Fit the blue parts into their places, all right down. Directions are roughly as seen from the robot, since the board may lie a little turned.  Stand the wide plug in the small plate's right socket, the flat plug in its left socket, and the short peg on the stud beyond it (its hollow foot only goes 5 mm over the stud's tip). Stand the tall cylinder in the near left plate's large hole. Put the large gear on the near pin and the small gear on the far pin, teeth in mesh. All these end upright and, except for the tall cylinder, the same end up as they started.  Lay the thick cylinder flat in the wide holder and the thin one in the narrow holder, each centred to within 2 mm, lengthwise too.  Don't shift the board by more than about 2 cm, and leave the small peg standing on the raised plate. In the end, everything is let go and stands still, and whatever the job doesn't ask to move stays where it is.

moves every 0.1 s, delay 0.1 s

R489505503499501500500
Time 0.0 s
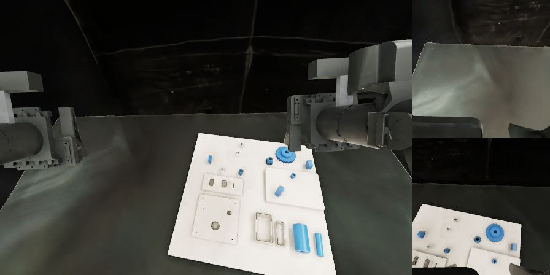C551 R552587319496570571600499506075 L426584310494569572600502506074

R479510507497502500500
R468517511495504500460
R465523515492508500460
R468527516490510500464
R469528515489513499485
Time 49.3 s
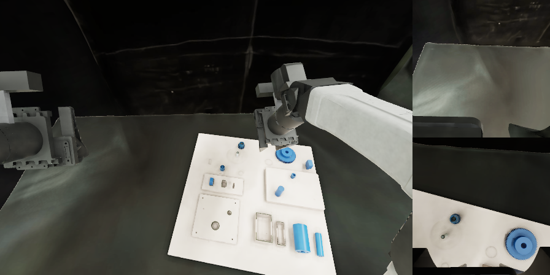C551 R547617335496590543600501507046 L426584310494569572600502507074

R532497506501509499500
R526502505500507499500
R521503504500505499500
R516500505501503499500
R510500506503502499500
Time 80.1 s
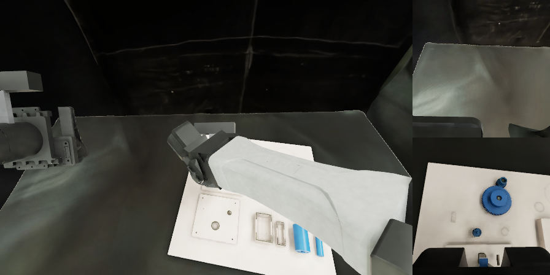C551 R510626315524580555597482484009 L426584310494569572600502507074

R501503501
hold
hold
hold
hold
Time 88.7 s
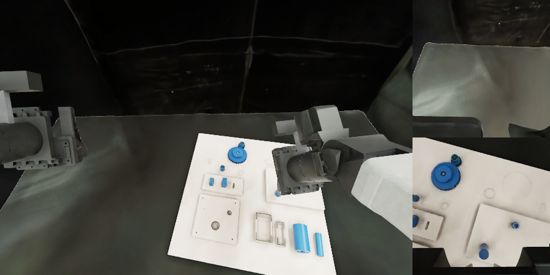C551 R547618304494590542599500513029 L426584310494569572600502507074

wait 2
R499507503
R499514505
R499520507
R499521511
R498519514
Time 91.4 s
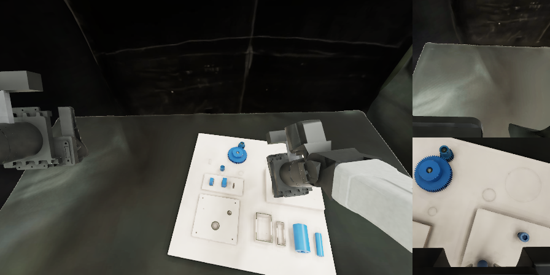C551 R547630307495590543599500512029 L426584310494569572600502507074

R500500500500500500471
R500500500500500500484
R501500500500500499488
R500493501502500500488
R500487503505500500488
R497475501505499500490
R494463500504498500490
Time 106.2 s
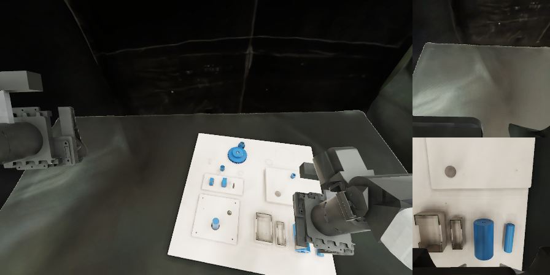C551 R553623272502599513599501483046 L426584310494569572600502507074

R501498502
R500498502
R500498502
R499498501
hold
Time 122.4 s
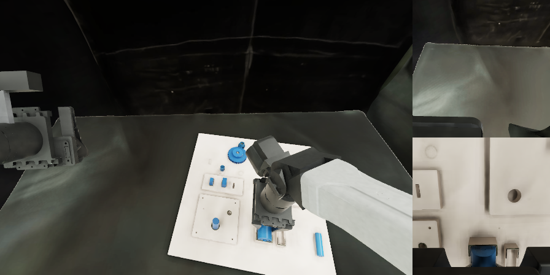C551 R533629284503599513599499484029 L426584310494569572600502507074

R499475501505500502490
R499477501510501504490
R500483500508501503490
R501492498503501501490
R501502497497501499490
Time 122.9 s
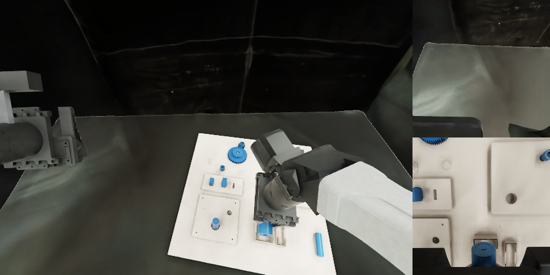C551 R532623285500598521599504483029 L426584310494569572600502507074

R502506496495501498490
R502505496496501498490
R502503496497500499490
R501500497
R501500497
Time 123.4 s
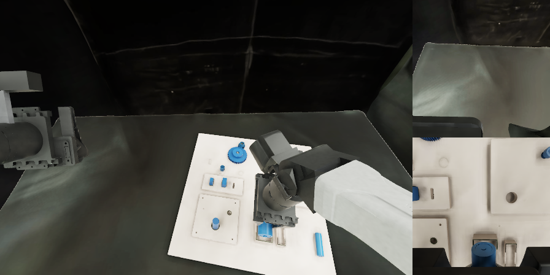C551 R533625285501598518599502483029 L426584310494569572600502507074

R501500498
R501500498
R501500498
R501500497
R501500498
R501500498
R501499498
R500499498
R500499498
R500499498
R501499498
hold
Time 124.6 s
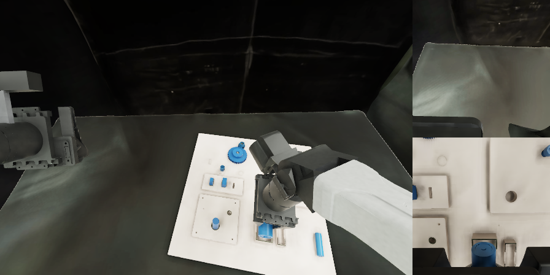C551 R533625284501599517599502483029 L426584310494569572600502507074

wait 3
R499499501
hold
R500499501
R500499502
hold
hold
R500502501499500499490
R500505500498500499490
R500506500497500498490
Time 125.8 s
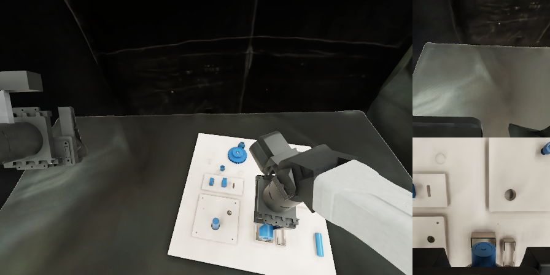C551 R533626284502599516599501483029 L426584310494569572600502507074

R500507499496501498490
R501508499496501498490
R501505500497500499490
R500502500
hold
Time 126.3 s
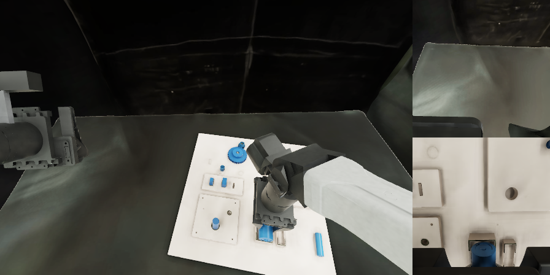C551 R533628283503599512599499483029 L426584310494569572600502507074

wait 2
R500501503501501500490
R500501505503501501490
R500501506503500501490
R499501506503500501490
R499503506503500501490
R499505506503500501490
R499507505503500501490
R499509505503500501490
R499509504503500501490
R499509502
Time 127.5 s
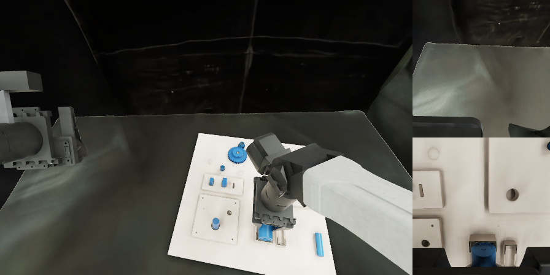C551 R533628284503599513599499483029 L426584310494569572600502507074

R500509501
R500508501
R500507501
R499507501
R500506501
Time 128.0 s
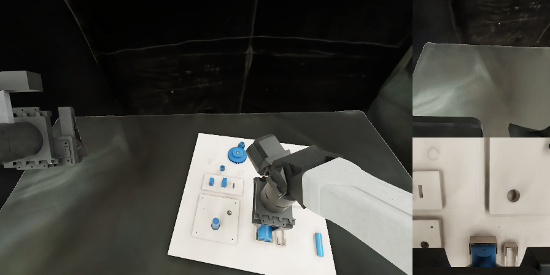C551 R533630284503599513599499483029 L426584310494569572600502507074

R499503502
R500501502
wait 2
R500498501
R501496501500500500490
R501494502
R500493503501501500490
R501493504
R501493505
R501493505
R501493505
R501493505
R501493505
R501493504
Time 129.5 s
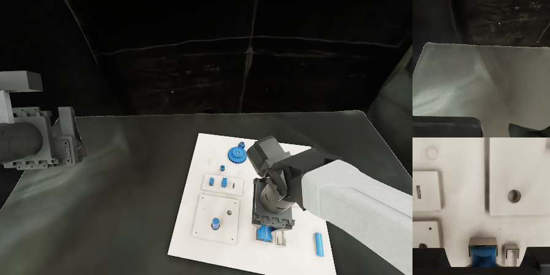C551 R533630284502599514598500483029 L426584310494569572600502507074

R501495502
R501497502
R501498502
R500499502
R500499502
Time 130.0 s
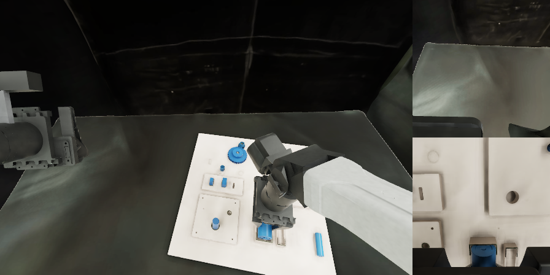C551 R533629284503599513598500482029 L426584310494569572600502507074

R500500502
R500500502
R500500502
R500500502
R500500502
R500500502
hold
hold
R500500502
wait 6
R500501502
R500503502
R500504502
R500506502
R500506502
R500507501
R500507501
R500507501
R500507501
R500507501
R500507501
R500506501
R500504501
R500502501
hold
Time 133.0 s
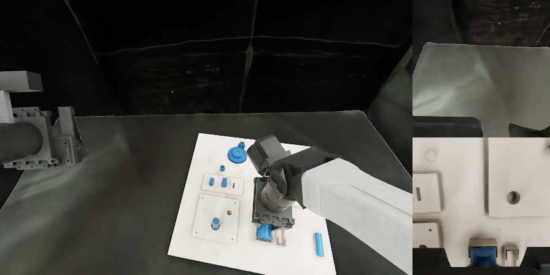C551 R533630284503599513598500482029 L426584310494569572600502507074

hold
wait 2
R500500500500500500514
R500500499499500500513
R500500499499500500513
R496501500
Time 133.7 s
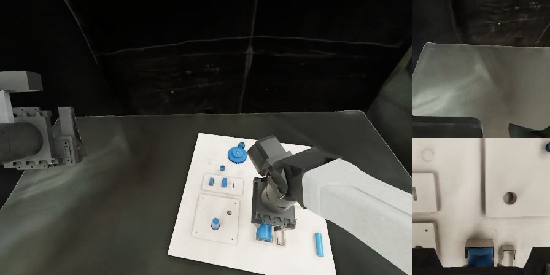C551 R535630284505599513599497483041 L426584310494569572600502507074

R494494502503501504500
R494487504506501505500
R498478503506501505500
R503470496504501504500
R519470481498501502500
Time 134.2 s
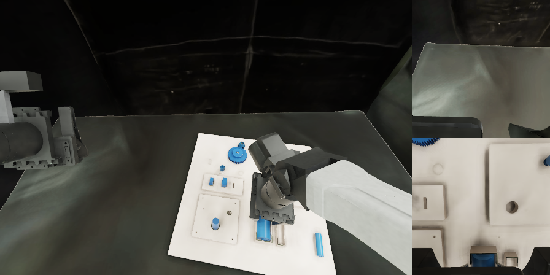C551 R534628289502597522598502482041 L426584310494569572600502507074

R531472472494501501500
R535477464491500500500
R537484456488499500488
R535491450486497500488
R534496447485497501500
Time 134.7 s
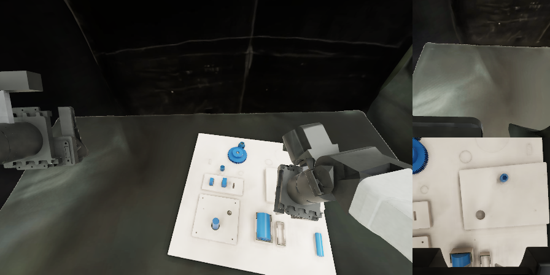C551 R548620289506595529597502475023 L426584310494569572600502507074

R530502445483496502506
R523505447484495503500
R516505451485494505500
R509504454486494506500
R503502459487494507500
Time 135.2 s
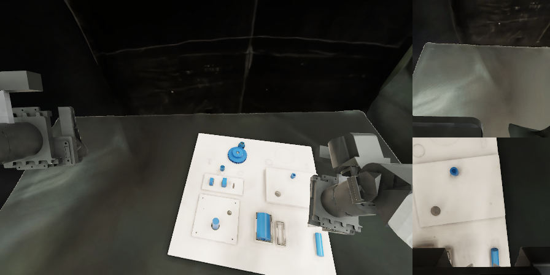C551 R563622282511596524596496472028 L426584310494569572600502507074

R497504463488494507500
R492506464489495508500
R490507466490495508500
R490506470491496508500
R490505474492497508500
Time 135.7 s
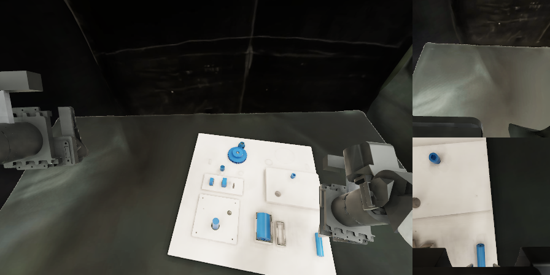C551 R567624277511597520597494475028 L426584310494569572600502507074

R490505476493497508500
R489505478494497508500
R488503480494497508500
R486500481495497508500
R486499482495498508500
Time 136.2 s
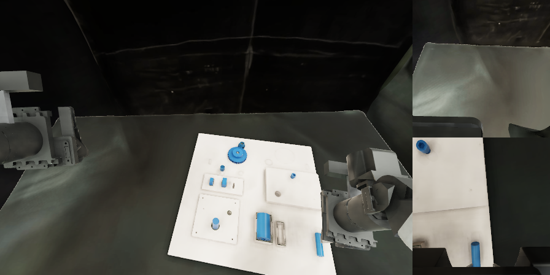C551 R568626276511598518597494475028 L426584310494569572600502507074

R485499482495498508500
R485499481495498508500
R487499482494498507500
R489499482493499506500
R492500482493499504500
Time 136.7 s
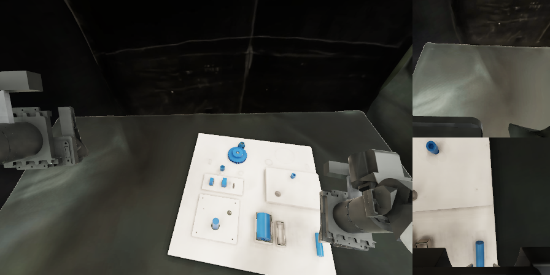C551 R566626275506598520597499477028 L426584310494569572600502507074

R495500484493500503500
R497500488495500501500
R499500492496500500500
R500500497
hold
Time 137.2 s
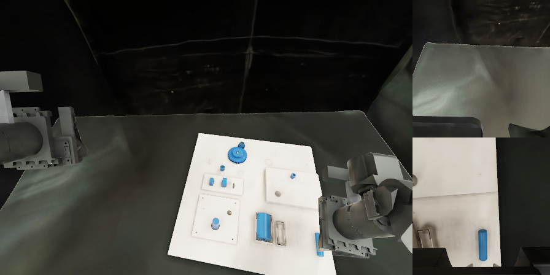C551 R564626271503599514597500477028 L426584310494569572600502507074

hold
R501500502
R501500502
R501500502
R501500502
R501500502
R501500502
R501500502
R501500502
R501500502
R501500502
R501500502
R502506505
R502510508
R502513510
R502511508
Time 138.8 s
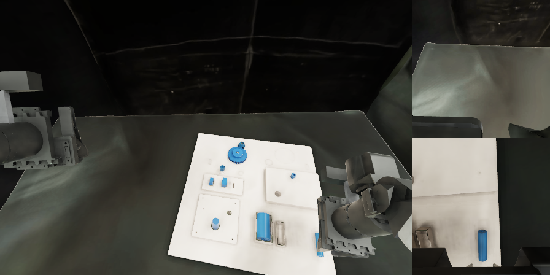C551 R564628272503599512597500477028 L426584310494569572600502507074

R501511507
R501511506
R501512506
R501512506
R501512507
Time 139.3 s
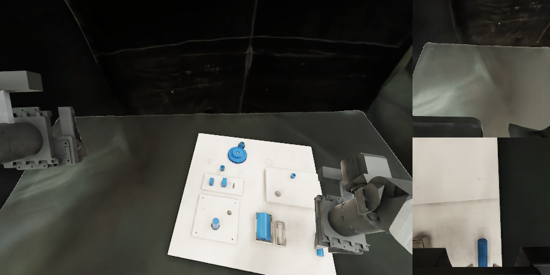C551 R565631273503599512597500477028 L426584310494569572600502507074

R501510507
R501508505
R500505503
R500504502
R500504501
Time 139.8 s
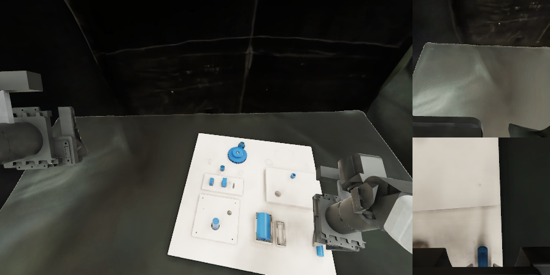C551 R565633275503599513597500477028 L426584310494569572600502507074

R500504500
R500503500
hold
hold
hold
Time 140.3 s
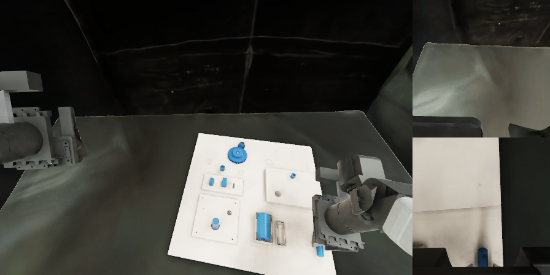C551 R565633275504599514597500477028 L426584310494569572600502507074

hold
hold
hold
R500500499500500500473
R500500500500500500473
R500500500500500500485
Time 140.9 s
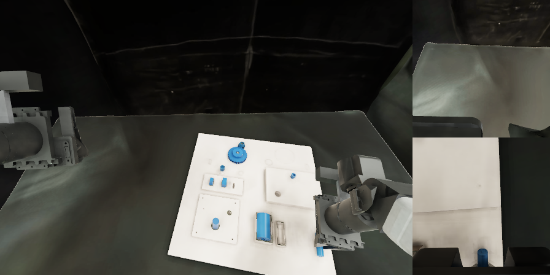C551 R565634275504599514597500477011 L426584310494569572600502507074

R500500500500500500490
R501493504505500499490
R502486508510500498490
R497478508509500498490
R493472508506500499490
R479475507499499501490
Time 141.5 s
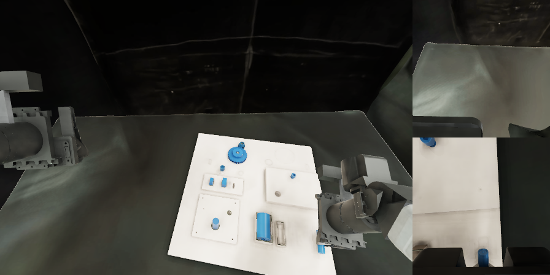C551 R564631277505598520598500478011 L426584310494569572600502507074

R468476508493498503490
R467482505491499503490
R469489501489501503490
R474492498490503502490
R476493499491502502490
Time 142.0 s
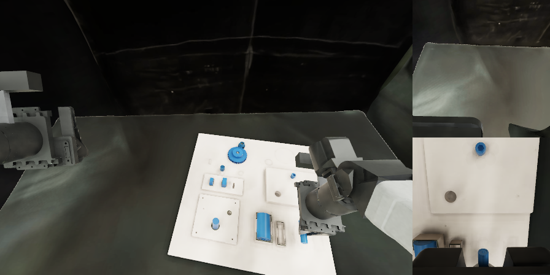C551 R552627280501599513599501484011 L426584310494569572600502507074

R479493501493502501490
R483492501494503501490
R489491501496503501490
R492494501497503501490
R494496501497502501490
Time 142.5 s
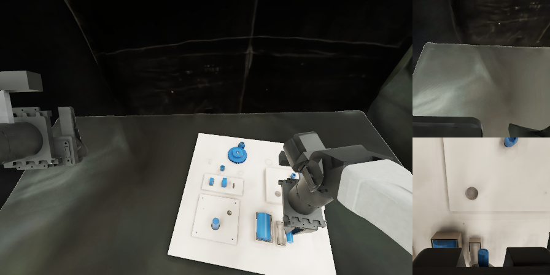C551 R546627281501600507599500483011 L426584310494569572600502507074

R492498501497501501490
R492498502
R491498503
R492498505
R494498505
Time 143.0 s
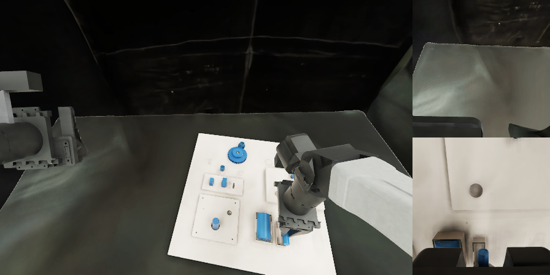C551 R544629280502600503599499483011 L426584310494569572600502507074

R496497506
R497496506
R497496506
R497496506
R497496506
R497496506
R497496506
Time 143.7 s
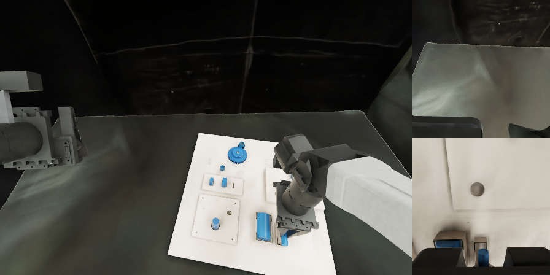C551 R544629280502600503598499483011 L426584310494569572600502507074

R498496505
R498498503
hold
hold
hold
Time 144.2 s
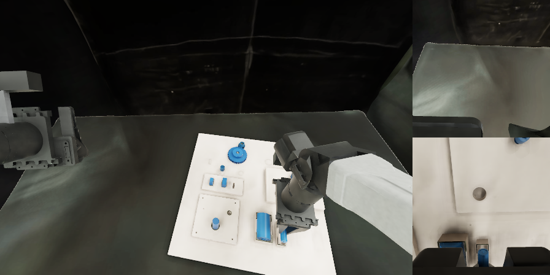C551 R544628281501600504598499482011 L426584310494569572600502507074

R499503498497499501490
R498506497495499501490
R498506496495499500490
R499505496496499500490
R500504497497499500490
R500503499499500500490
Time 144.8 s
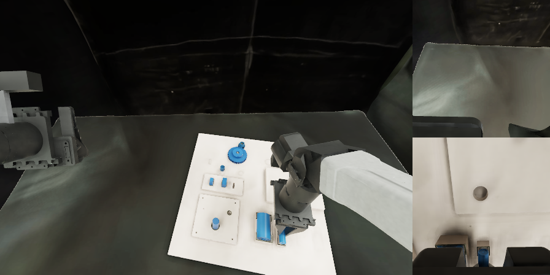C551 R543630281502600499598498483011 L426584310494569572600502507074

R500502501501500501490
R500501503
R500501504
R501500503
R501500503
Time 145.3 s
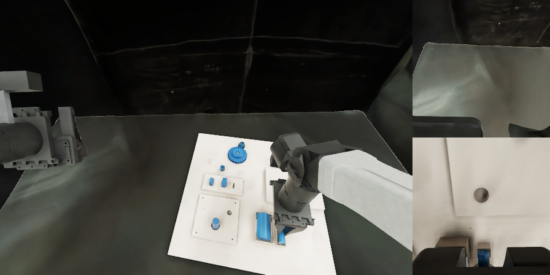C551 R543630281501600499598498483011 L426584310494569572600502507074

R501500503
R500500503
R500500503
R500500503
R500500503
R500500503
R500500503
R500500502
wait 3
R501501501504500500490
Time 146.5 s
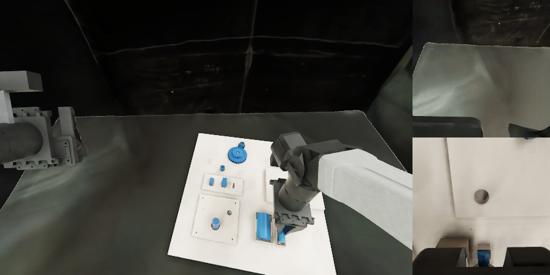C551 R543630282501600499599499483011 L426584310494569572600502507074

R501502501507500499490
R501504501510500498490
R501505501512500498490
R501505500512501497490
R501505500511501497490
R501504500508501497490
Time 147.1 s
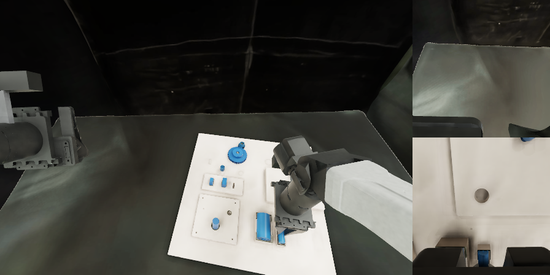C551 R543631281501600509599501484011 L426584310494569572600502507074

R501504500506501497490
R501503500504501498490
R501503500504502498490
R501503500504502498490
R501503500503501498490
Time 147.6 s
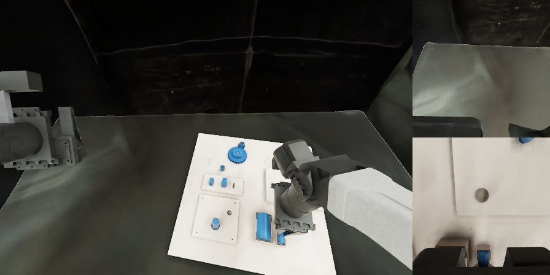C551 R543632281501599512599501483011 L426584310494569572600502507074

hold
hold
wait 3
R500501499
R500500498
R500500498500500500514
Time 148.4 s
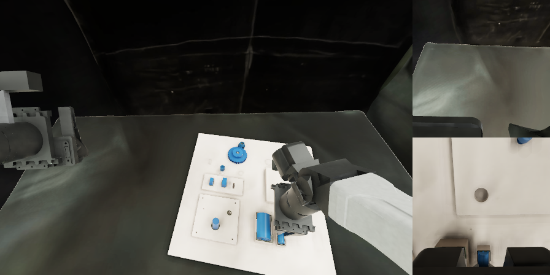C551 R543632281503599514599500483011 L426584310494569572600502507074

R500500498499500500512
R500500498499500500511
R503501496
R503501496
R502501496
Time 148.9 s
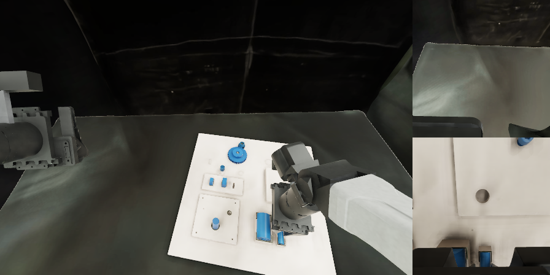C551 R543632282502599515598500483021 L426584310494569572600502507074

R502501496
R502501496
R502501496
R502500496
R501494499502499501500
R500487502506499502500
R500475502506499501500
R500466500504499501500
R508454497506499498540
R515442494510500496540
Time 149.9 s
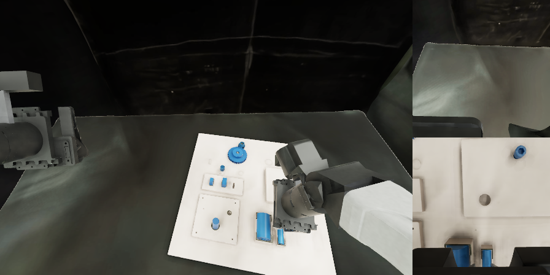C551 R542625284500597524598504483035 L426584310494569572600502507074

R526439488514500494539
R535443484515501492518
R538455481511501492505
R535464481506500492500
R523478483500499494500
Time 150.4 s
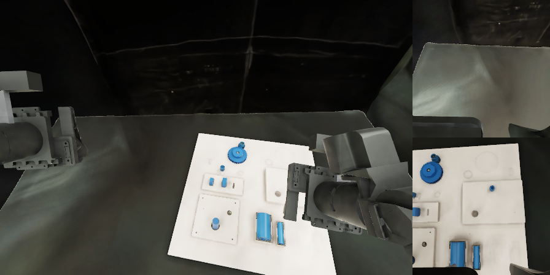C551 R552605285505587549598505481075 L426584310494569572600502507074

R513487485497497495500
R506494486495497497500
R505495487495498498500
R504494488495499498500
R503494488496500499500
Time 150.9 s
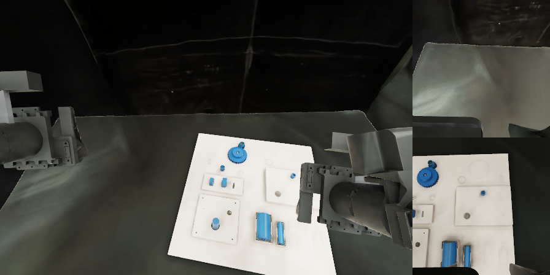C551 R555603284507586550599502484074 L426584310494569572600502507074

R502495489496500499500
R502498491496500499500
R502500492497500499500
R501501496
hold
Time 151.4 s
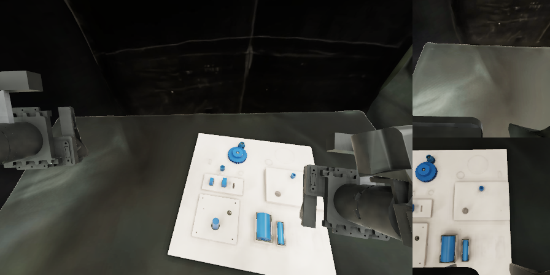C551 R555602281507588547599500484074 L426584310494569572600502507074

hold
hold
hold
hold
hold
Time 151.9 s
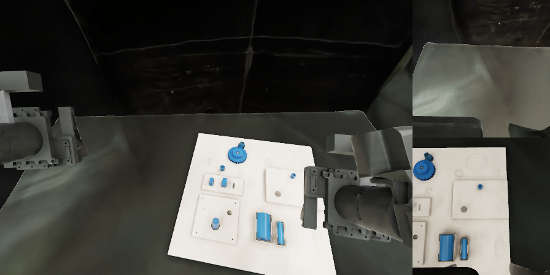C551 R555602281508588546599500484074 L426584310494569572600502507074

hold
hold
hold
hold
hold
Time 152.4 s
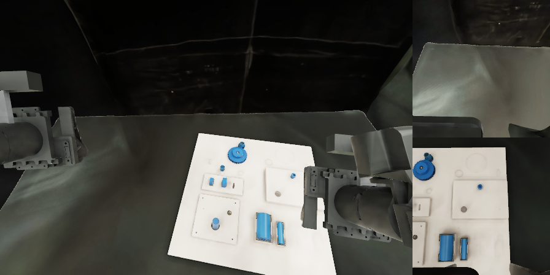C551 R555602281508588546599500484074 L426584310494569572600502507074

hold
hold
hold
hold
hold
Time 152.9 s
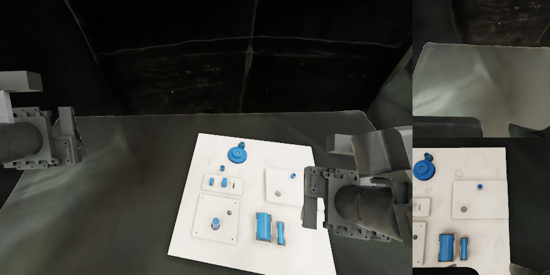C551 R555602281508588546599500484074 L426584310494569572600502507074

done
